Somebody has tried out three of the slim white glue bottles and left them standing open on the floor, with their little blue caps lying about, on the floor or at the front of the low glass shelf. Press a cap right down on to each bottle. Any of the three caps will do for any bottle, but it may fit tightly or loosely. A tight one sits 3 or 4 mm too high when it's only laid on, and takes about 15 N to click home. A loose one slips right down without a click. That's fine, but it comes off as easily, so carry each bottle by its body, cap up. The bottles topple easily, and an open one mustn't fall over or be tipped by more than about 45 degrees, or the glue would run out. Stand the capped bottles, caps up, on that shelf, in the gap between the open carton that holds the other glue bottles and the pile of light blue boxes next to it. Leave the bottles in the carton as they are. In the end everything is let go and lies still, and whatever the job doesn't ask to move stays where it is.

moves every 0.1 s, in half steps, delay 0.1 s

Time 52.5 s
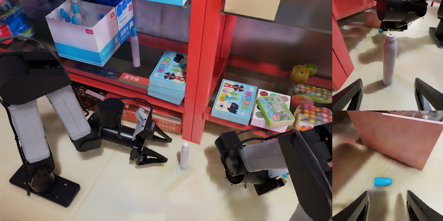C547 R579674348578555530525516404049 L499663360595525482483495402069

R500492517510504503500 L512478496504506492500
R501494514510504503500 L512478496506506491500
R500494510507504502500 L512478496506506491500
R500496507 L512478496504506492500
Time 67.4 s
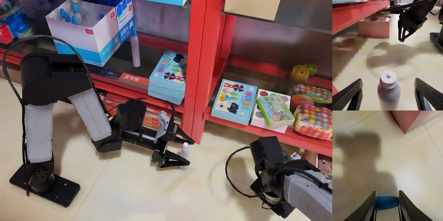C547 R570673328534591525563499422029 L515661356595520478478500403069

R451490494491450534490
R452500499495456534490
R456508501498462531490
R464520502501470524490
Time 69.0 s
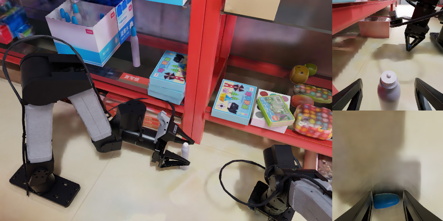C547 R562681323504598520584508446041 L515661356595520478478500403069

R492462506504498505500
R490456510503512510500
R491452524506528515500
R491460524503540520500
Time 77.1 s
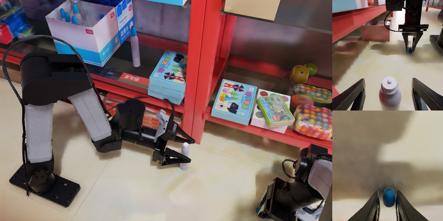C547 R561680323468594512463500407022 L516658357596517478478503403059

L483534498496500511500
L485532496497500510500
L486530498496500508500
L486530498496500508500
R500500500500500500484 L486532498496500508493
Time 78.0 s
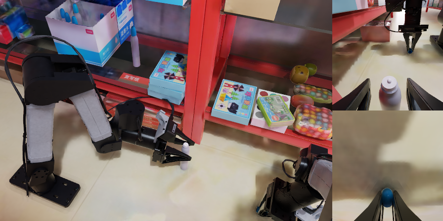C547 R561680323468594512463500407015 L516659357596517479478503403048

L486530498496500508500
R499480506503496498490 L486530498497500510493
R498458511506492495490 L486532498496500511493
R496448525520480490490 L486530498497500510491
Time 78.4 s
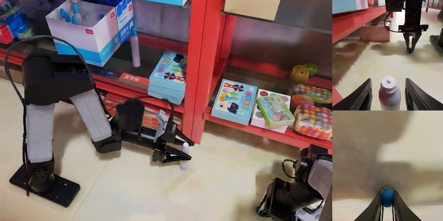C547 R561680323468594512463500407015 L515659356596517479478503403044

R496444545532468483490 L486528498496500508493
R492454546537462482490 L486528498496500508492
R490462543537458482490 L486528498496500508494
R486468541538456481490 L486528498496500508489
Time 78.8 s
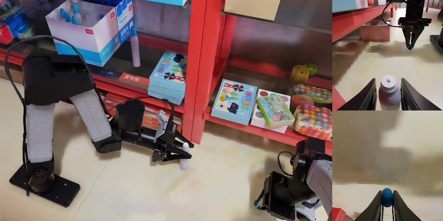C547 R559674326470594518475511404015 L515659356596517478478503403032

R483470540538454481490 L486528498496500508491
R480476533537454482490 L486528498496500508474
R479482526535454484490 L486528498496500508477
R476486518535454484490 L486528498496500508479
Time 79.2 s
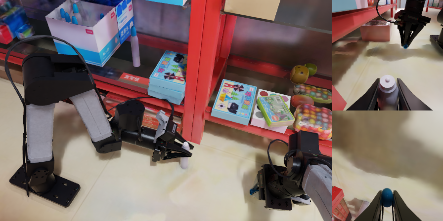C547 R557670332472591530494529405015 L515659356596517479478503403022

R473486518534452485490 L486528498496500508479
R469484516534452485490 L489528498497500510480
R468484514535452486490 L489526498496500511490
R468482511535450486490 L489530498496500511490
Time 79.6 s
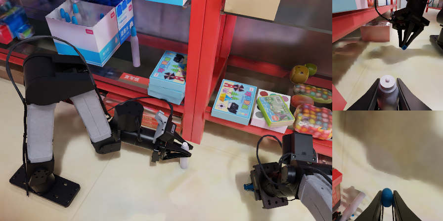C547 R552669335471587540518546413015 L515659356596516479478503403021

R469482508535450486490 L489532498494500512490
R469480506535448486490 L489534498494500512490
R468478501535448486490 L488534497494500512490
R470476500535448486490 L488534497494500512490
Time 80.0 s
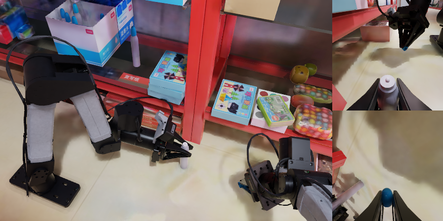C547 R549667336466581547538558428015 L515659356596516479478503403021

R469476498538448487490 L488534497494500512490
R470474497538446487490 L488534497494500512490
R469474496538446487490 L488534497494500512490
R472470496539446486490 L489532498494500512490
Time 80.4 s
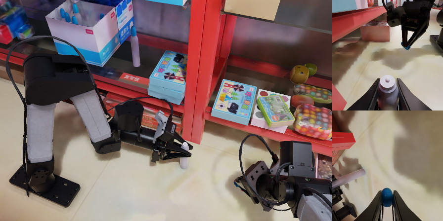C547 R545665336459576551555565448015 L515659356596516479478503403021

R475470496540448487490 L489532498494500512490
R476466498542448486490 L489532498496500511490
R476466498542450486490 L489530498496500511490
R474464499542450486490 L489530498496500511490
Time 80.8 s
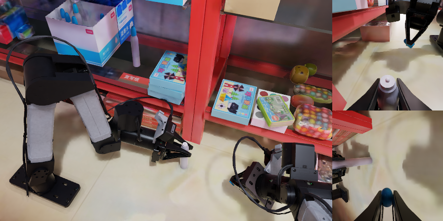C547 R542662335452570552567568470015 L515659356596516479478503403021

R476462501543450488490 L489530498496500511490
R476456505545452486490 L489530498496500511490
R476452511548452487490 L489530498496500511490
R476446518549454486490 L489530498496500511490
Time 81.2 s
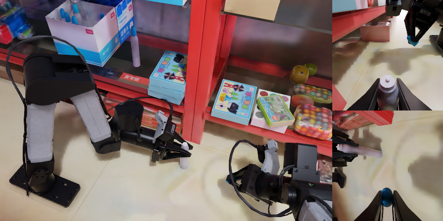C547 R538658335442563552574567501015 L515659356596516478478503403021

R475440524549454486490 L489530498496500511490
R474434529552454486490 L489530498496500511490
R474432532554456485490 L489530498496500511490
R468434531552454486490 L489530498496500511490
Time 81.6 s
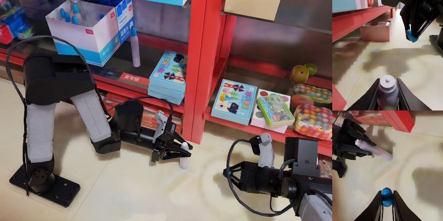C547 R536654337436557551575560527015 L515659356596516478477503403021

R464434532552454486490 L489530498496500511490
R461436534553454488490 L489530498496500511490
R459438536553456488490 L489530498496500511490
R455440536552456489490 L489530498496500511490
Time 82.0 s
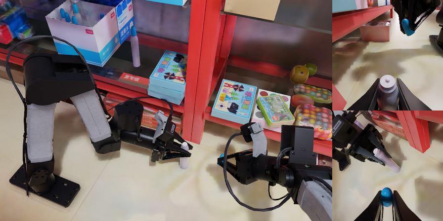C547 R532648343429550549570547553015 L515659356596516478477503403021

R453442538552458489490 L490530497496500511490
R449448538552458489490 L490530497496500511490
R446452538552458489490 L490530497496498511490
R442460536548462491490 L489530498496498511490
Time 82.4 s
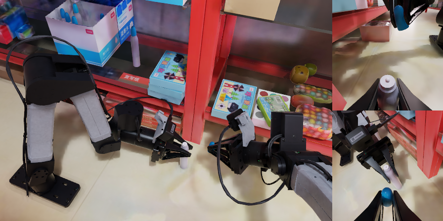C547 R525643349422544545560529575015 L515659356596516478477503403021

R445466533544466492490 L489530498496498511490
R452472526535472494490 L489530498496498511490
R467472520528480497490 L489530498496500511490
R472476516523482498490 L489532498496498511490
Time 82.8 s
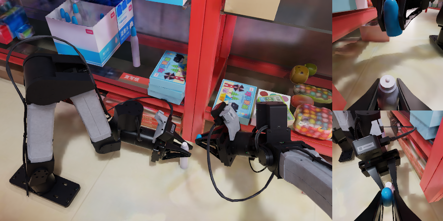C547 R518642354418540540549514586015 L515659356596516478477503403021

R472478513522484499490 L489530498496498511490
R471480514522486499490 L489532498497498512490
R474480512520488500490 L489532498497500512490
R476486511514488499490 L489530498496498511490
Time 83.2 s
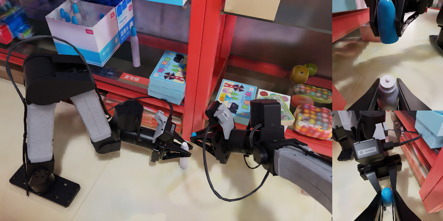C547 R515643355416538538544508589015 L515659356596516478477503403021

R479488508512490499490 L490530497496498511490
R480488507512492499490 L490530497496498511490
R482486509514492499490 L489530498496500511490
R486488508512494499490 L489530498496500511490
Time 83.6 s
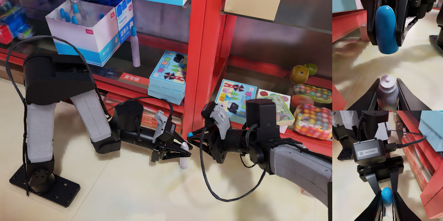C547 R513643356415537537542505591015 L515659356596516478477503403021

R489490506509496498490 L490530497496498511490
R491488504509496498490 L490530497496498511490
R492488503507496500490 L489530498496498511490
R492488503507496500490 L489530498496498511490
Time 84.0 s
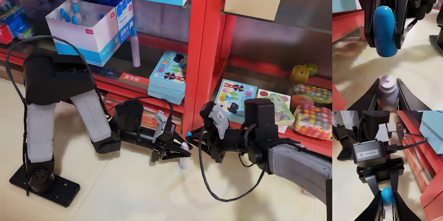C547 R512644357415537537541504591015 L515659356596516478477503403021

R492488503507496500490 L489530498496498511490
R492488503507496500490 L489532498496498511490
R492488503507496500490 L489532498496498511490
R492488503507496500490 L489532498497498512490
R492488503507496500490 L489532498497498512490
R495488504507498500490 L490530497496498511490
R496488505 L490530497496498511490
R496490505 L490530497496498511490
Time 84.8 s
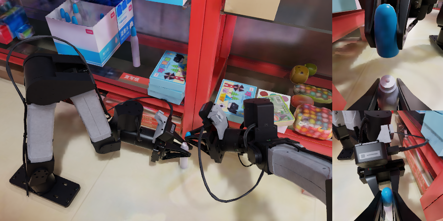C547 R512643357414536536540502592015 L515659356596516478477503403021

R498490504 L490530497496500511490
R498492504 L490530497496500511490
R498492504 L490530497496498511490
R498492504 L490530497496498511490
R498492504 L489530498496498511490
R498492504 L490530497496498511490
R501492504 L490530497496498511490
R501492504 L489532498497498512490
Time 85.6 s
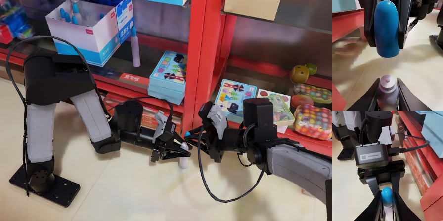C547 R511643357414536536539502592015 L515659356596516478477503403021

R500494503 L489532498497500512490
R500496503 L490530497496500511490
R501496502 L490530497496498511490
R501496502 L490530497496498511490
R498496504500500497490 L489530498496498511490
R494496505 L490530497496498511490
R495502504 L490530497496498511490
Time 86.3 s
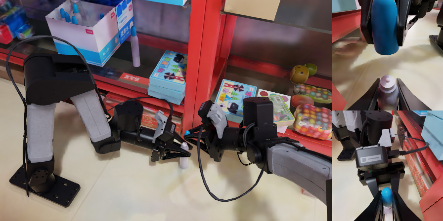C547 R511642357414536536539501592015 L515659356596516478477503403021

R500510503 L490530497496498511490
R502516503 L490532497496500511490
R503520500 L489532498497500512490
R502528499 L489532498497498512490
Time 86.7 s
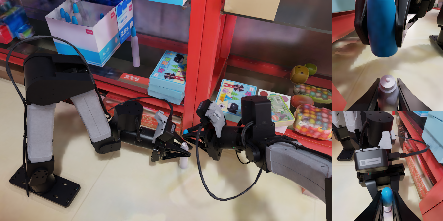C547 R510642358414535536538500592015 L515659356596516478477503403021

R502534496 L490530497496498511490
R502542493492502496490 L490530497496498511490
R503544490490502497490 L490530497496498511490
R503542490492502496490 L489530498496498511490
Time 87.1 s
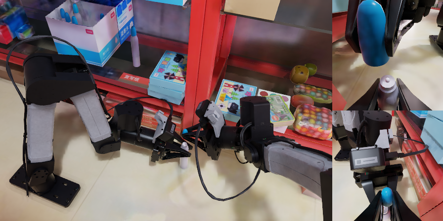C547 R510643359414535537538498592015 L515659356596516478477503403021

R504544489492502496490 L490530497496500511490
R504542489493502498490 L490530497496500511490
R504538489493502498490 L490530497496498511490
R505536486490502497490 L490530497496498511490
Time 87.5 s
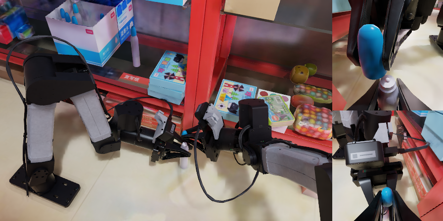C547 R510645359414534537538497592015 L515659356596516478477503403021

R505536484488502497490 L489530498496498511490
R505536484488502497490 L490530497496498511490
R505536484488502497490 L490530497496498511490
R506536485488502497490 L490532497496498511490
R505536484488502497490 L490532497497500512490
R505536484488502497490 L490532497497500512490
R506536485488502497490 L490530497496498511490
R505536484488502497490 L490530497496498511490
R505536484488502497490 L490530497496498511490
R505536484488502497490 L490530497496498511490
R506536485488502497490 L490530497496500511490
R506536485488502497490 L490530497496500511490
R505536486488502497490 L490530497496498511490
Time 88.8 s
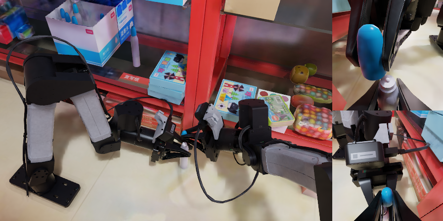C547 R509645359413534537538496592015 L515659356596516478477503403021

R506536488488504497490 L490530497496498511490
R506536488488504497490 L490530497496498511490
R506536488488504497490 L490530497496498511490
R506536488488504497490 L490530497496500511490
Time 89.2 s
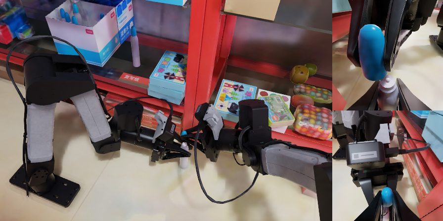C547 R509645359413533537538496592015 L515659356596516478477503403021

R506536488486504495490 L490532497496500511490
R506534488486504495490 L490530497496498511490
R506534488486504495490 L490530497496498511490
R507534490486504495490 L489532498497498512490
R507534490486504495490 L490532497497498512490
R507534490486504495490 L490530497496500511490
R507534490486504495490 L490530497496500511490
R507516490488504497490 L490530497496498511490
R506498491488504497490 L490530497496498511490
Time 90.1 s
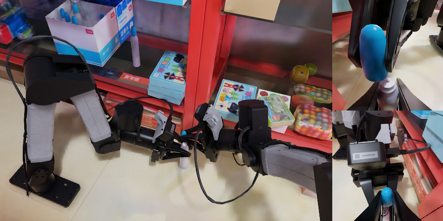C547 R509645359413533536537496593015 L515659356596516478477503403021

R509498488489504496490 L490530497496498511490
R511496492495504496490 L490530497496498511490
R506498495 L490530497496500511490
R505500496 L490530497496500511490
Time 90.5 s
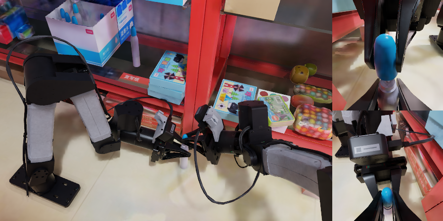C547 R510647357414537536539501592015 L515659356596516478477503403021

R505508496 L490530497496498511490
R502514496 L490530497496498511490
R504518495 L490530497496498511490
R504524495 L490530497496498511490
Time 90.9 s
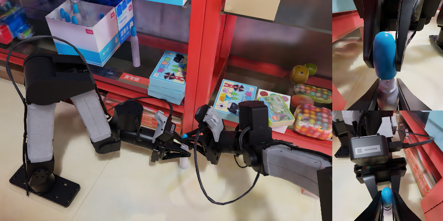C547 R510647357414536536539499592015 L515659356596516478477503403021

R504526495 L490530497497500512490
R504526495 L490532497497500512490
R504522495 L490530497497500510490
R504516495 L490530497496500511490
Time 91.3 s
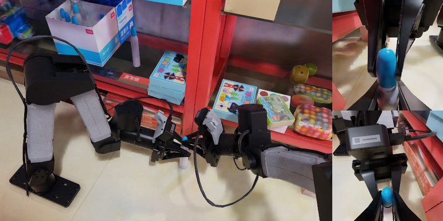C547 R510649357414536536539499592015 L515659357596516478478502403021

R504514495 L490530497498500511490
R504514495 L490530497498500511490
R504514495 L492530496498500511490
R504514495 L492530496498500511490
R504514495 L490530497498500511490
R504514495 L492530496498500511490
R502512493 L492530496498500511490
R502512493 L492530496498500511490
R504512495 L492530496498500511490
R504512495 L492530496498500511490
R502512493 L492530496498500511490
R504512495 L492530496498500511490
R502512493 L492530496498500511490
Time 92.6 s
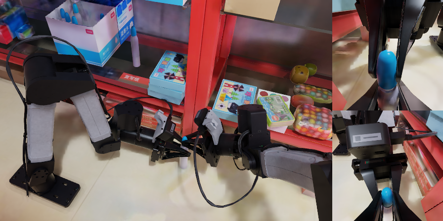C547 R510650358414536536538498592015 L515659357596516478478502403021

R502512493 L492530496498500511490
R504512492 L492530496498500511490
R504512495 L492530496498500511490
R504512495 L492530496498500511490
R502512493 L492530496498500511490
R502510493 L492530496498500511490
R502510493 L492530496498500511490
R504510495 L492530496498500511490
R502510493 L492530496498500511490
R504510495 L492530496498500511490
R504510495 L492530496498500511490
R510532490486506495490 L489538496498500514490
R515552486478510491490 L485546494495498516490
R520572483472512486490 L489538496497500512490
R524588482467516482490 L492528496498500511490
R531614472459520478490 L492530496498500511490
R541640462450524473490 L492530496498500511490
R540636463451524472490 L492530496498500511490
R539626466454524472490 L492530496498500511490
R539624466455524474490 L492530496498500511490
R539620466456522475490 L492530496498500511490
R529594476466518481490 L492530496498500511490
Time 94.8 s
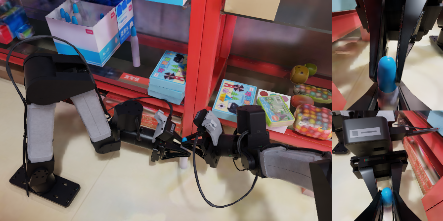C547 R510651358415537536539499592015 L515659357596516478478502403021

R522572483475514486490 L492528496498500511490
R517556490480512490490 L492528496498500511490
R514548489482510493490 L492530496498500511490
R510542490484508495490 L492528496498500511490
R508536491485506496490 L492530496498500511490
R507528492486504498490 L492528496498500511490
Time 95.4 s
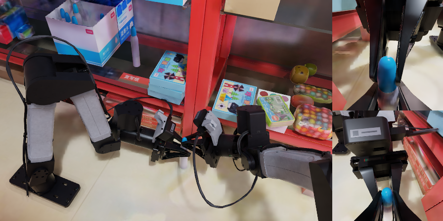C547 R510651358415537537539498592015 L515659357596516478478502403021

R505522494489504498490 L492530496498500511490
R505518496490504500490 L492528496498500511490
R503512498493502500490 L492530496498500511490
R502506499494502502490 L492530496498500511490
R502502499497500502490 L492530496498500511490
R500500500 L492530496498500511490
L492530496498500511490
L492530496498500511490
L492530496498500511490
L492530496498500511490
L492528496498500511490
L492530496498500511490
L492528496500500510490
L492530496500500510490
R501496502501500502534 L492530496498500511490
R500490503504500502534 L491530494498500511490
R500490503504500502525 L491530494498500511490
R500488503506500501500 L492530496498500511490
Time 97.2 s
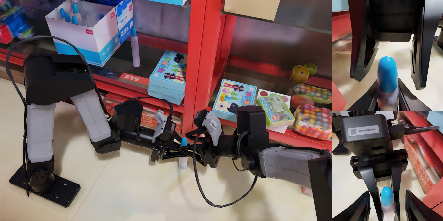C547 R510651358414537536539501592048 L515659357596516478478502403021

R510486497507498500520 L492530496498500511490
R522482493507498500520 L492530496498500511490
R533476488507498500510 L487506500498498511490
R539464486514498499500 L482484503497496510490
